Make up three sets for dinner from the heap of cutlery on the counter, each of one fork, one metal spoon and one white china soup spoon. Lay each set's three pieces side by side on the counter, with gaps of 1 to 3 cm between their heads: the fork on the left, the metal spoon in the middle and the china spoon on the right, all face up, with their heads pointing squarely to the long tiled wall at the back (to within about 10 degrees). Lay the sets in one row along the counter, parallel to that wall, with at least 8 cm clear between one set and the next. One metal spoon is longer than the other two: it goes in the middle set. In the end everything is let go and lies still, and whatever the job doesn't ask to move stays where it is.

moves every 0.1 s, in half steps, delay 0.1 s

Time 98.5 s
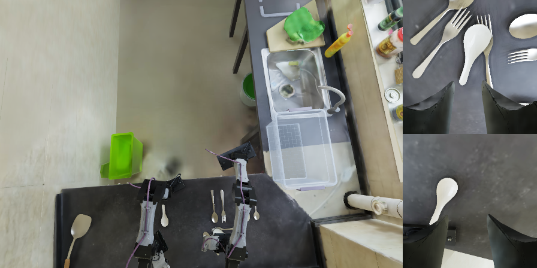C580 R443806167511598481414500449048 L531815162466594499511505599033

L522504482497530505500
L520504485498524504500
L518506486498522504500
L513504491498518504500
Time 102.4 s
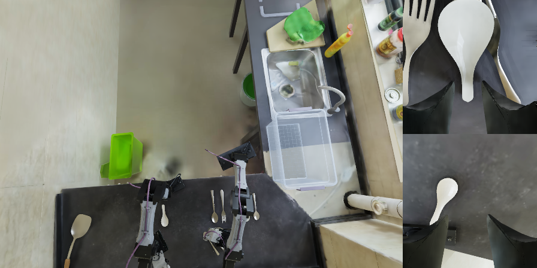C580 R443806167511598481414500449049 L538836160487599507535498594033

L501500503501500498466
L501500503500500500485
L502498501500500500486
L501500503500500500486
L502494501
L502490501
L500472500496500500490
L499456497493500501490
L499432497493500501490
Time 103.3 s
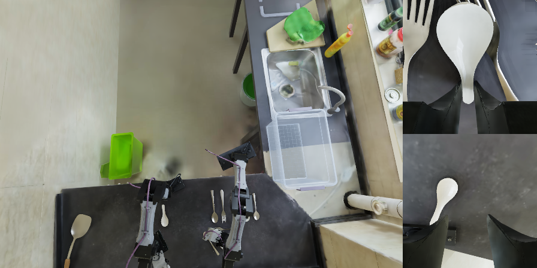C580 R443806167511598481414500449049 L538837160487599508535497594015

L499410497493500501490
L496402480490500502490
L492404467485500504490
L492430467485500504490
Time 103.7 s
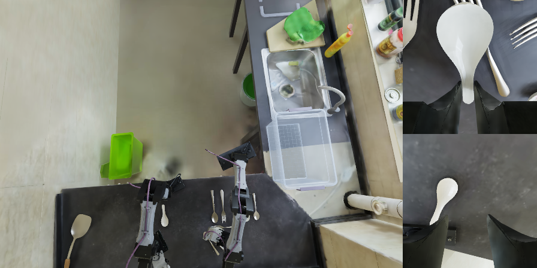C580 R443806167511598481414500449049 L539828162489599512534493594015

L493460477489500504490
L493474483492500503490
L494480486492500503490
L494480486492500503490
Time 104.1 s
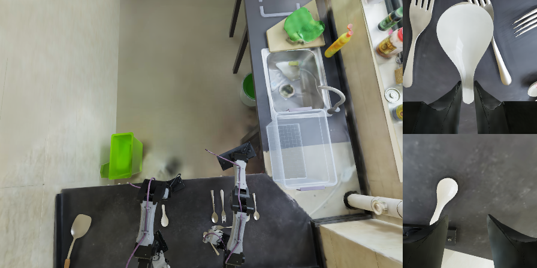C580 R443806167511598481414500449049 L539825161488599510534494594015

L494480486492500503490
L494480486492500503490
L495486491
L497492496
L497494496
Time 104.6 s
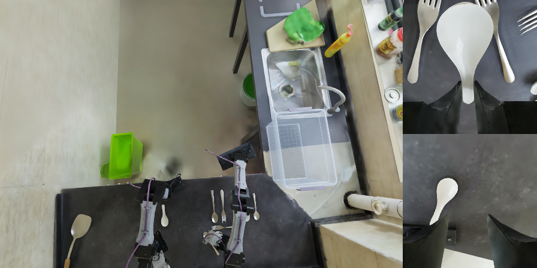C580 R443806167511598481414500449049 L538824160488599508534497594015

L498494499
L498494499
L498494499
L497494501
L498496499
L498494499
L500494500
L500496500
L500496500
L500496500
L500496500
L500496500
L496496503500496500490
L495496506499490497490
L486496515499478497490
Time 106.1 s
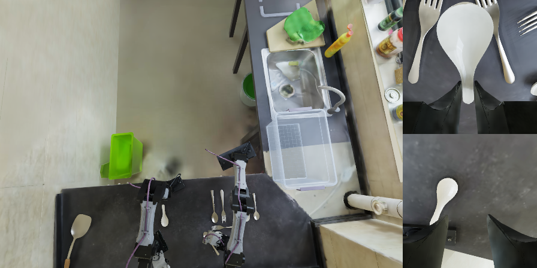C580 R443806167511598481414500449049 L538824160487599508533497594015

L481498526501466494490
L480504541503456493490
L482512547507450490490
L485514548510446489490
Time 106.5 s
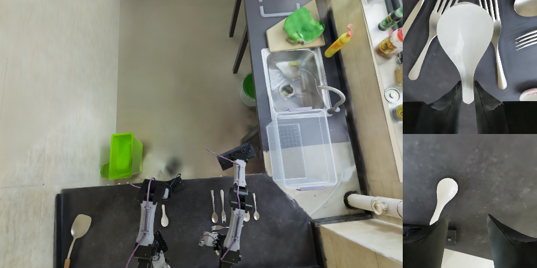C580 R443806167511598481414500449049 L533822163487599503517499599015

L488514548509444486490
L489514546509442486490
L489512546507442486490
L487512545506442487490
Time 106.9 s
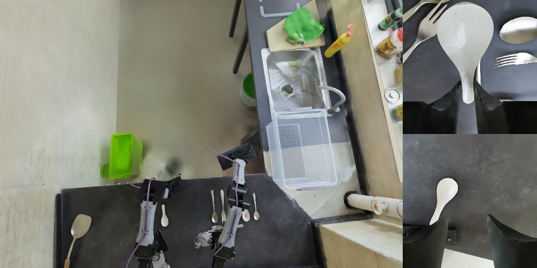C580 R443806167511598481414500449049 L529822168490599503494497600015

L487512545506442487490
L487510545508442488490
L489512546509442486490
L489512546509442486490
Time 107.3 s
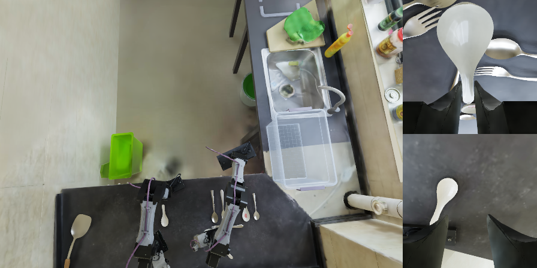C580 R443806167511598481414500449049 L524822173492600502468496595015

L489512546509442486490
L487510545508442488490
L487510545508442488490
L489510546508442488490
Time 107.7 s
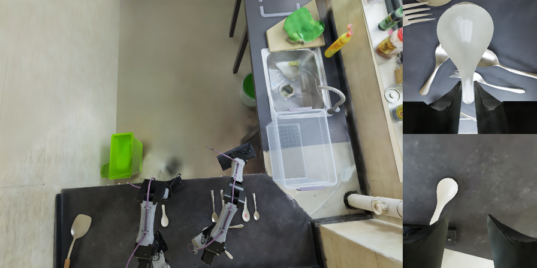C580 R443806167511598481414500449049 L520822179494600503444494583015

L487510545511442487490
L487510545511442487490
L487512545510442489490
L488512548510444489490
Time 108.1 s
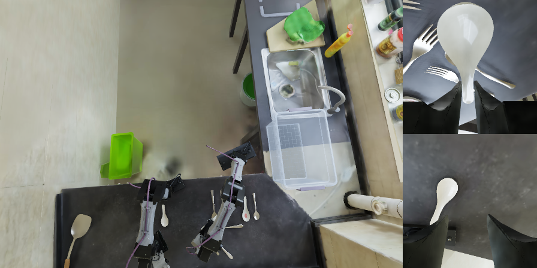C580 R443806167511598481414500449049 L515822184495600505424493564015

L486510547512444490490
L484510546511444492490
L482512547512444493490
L481512549512444493490
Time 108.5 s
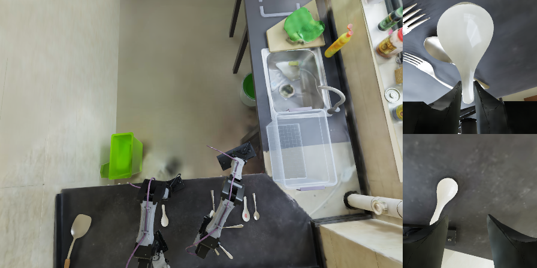C580 R443806167511598481414500449049 L511822191496600508408493539015

L478512545512444494490
L479514543512444494490
L480516541511446496490
L488528534512456494490
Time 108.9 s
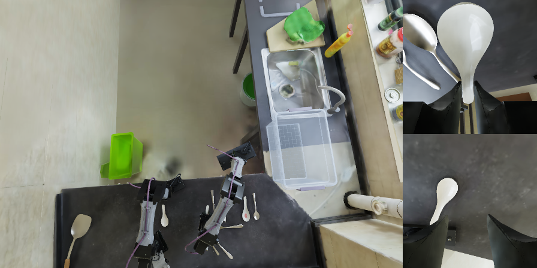C580 R443806167511598481414500449049 L507822196494599511402493516015

L493536528510468494490
L498540521510478494490
L505538518510486494490
L508536515508492493490
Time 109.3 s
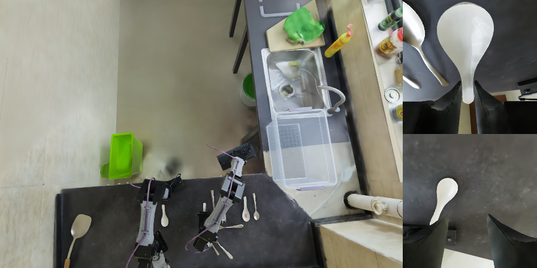C580 R443806167511598481414500449049 L504825198492599512400492500015

L511538514508496493490
L513542515509498491490
L513542515511500492490
L513544515511500492490
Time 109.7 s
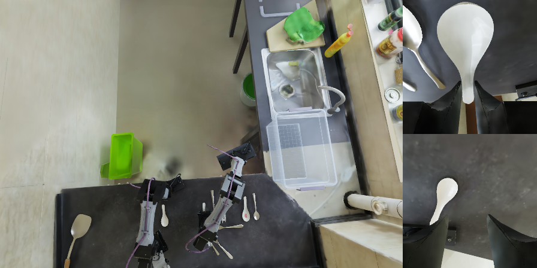C580 R443806167511598481414500449049 L504826198492599511400492498015

L513546515512500490490
L515546516512500490490
L516544517512500490490
L515544519512500490490
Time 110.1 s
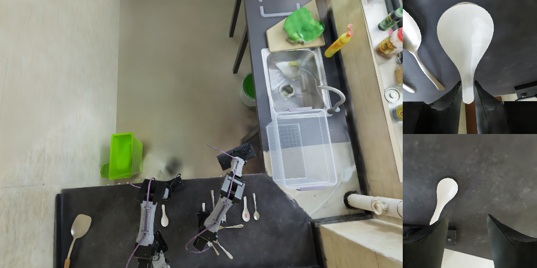C580 R443806167511598481414500449049 L504827198491599511400491498015

L515542519512500488490
L516542517512500490490
L515540516512500490490
L513536515512500490490
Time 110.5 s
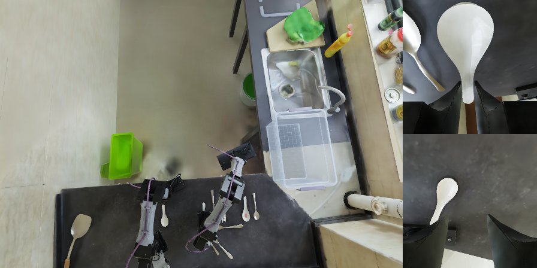C580 R443806167511598481414500449049 L504829198492599512400492498015

L509522509505500494490
L507508503502500496526
L504500500499500497526
L502498496498500499521
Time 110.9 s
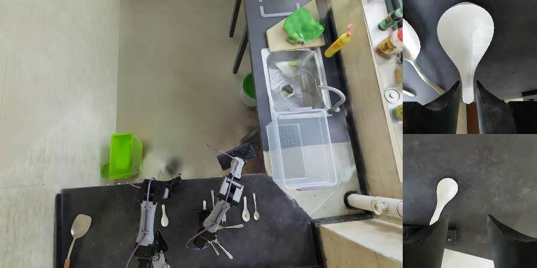C580 R443806167511598481414500449049 L505832200495598517400495497029

hold
hold
hold
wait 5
R486500502500504500538 L500488500
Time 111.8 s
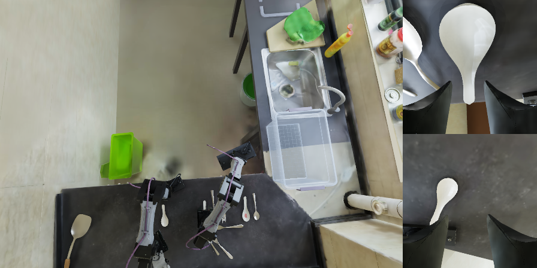C580 R443806167511598481414500449049 L505832200495599517400496497040

R471500504498508499538 L500478500495500502500
R443500508498514499522 L499460497491500505500
R424500510496516498500 L501440498488500506500
R425500508496512498500 L500432500486500506500
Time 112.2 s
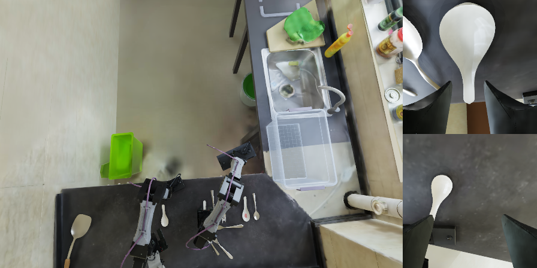C580 R437806168510597480410500456086 L506831200495599516400495498040

R425500508497510496500 L501434494486506506487
R422500505497510496500 L503442490487512505487
R414498503497512496500 L503448486487516505492
R412492498494512499500 L504454473487526505500
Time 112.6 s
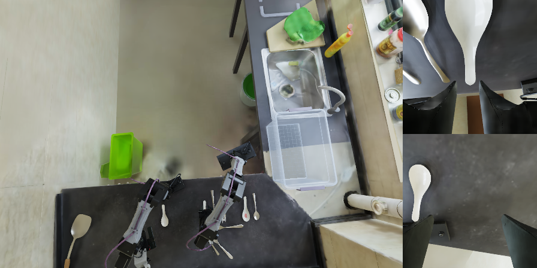C580 R424807171510597479406502467086 L506825201494599513400494499027

R411488497492512498500 L506458465487534505500
R419490497492510498500 L508466461487536505500
R432492494494508499500 L514480458488542501500
R445492494494504499500 L521492457493548497500
